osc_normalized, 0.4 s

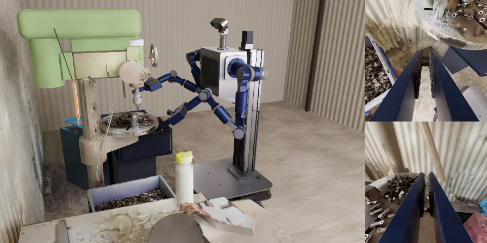R 587 -216 153, 95 13 -30, 13 -99 1, 5. L 521 188 49, 61 -47 -64, -56 -83 8, 9. Base. Camera 1039 1834 702, -34 -88 -34, -93 36 0

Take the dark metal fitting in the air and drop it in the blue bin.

[0.023, -0.035, -0.001, 0.017, 0.003, -0.005, 0.90, 0.017, 0.051, -0.013, 0.028, 0.019, 0.054, 1.00, 0.000, 0.000, 0.000]
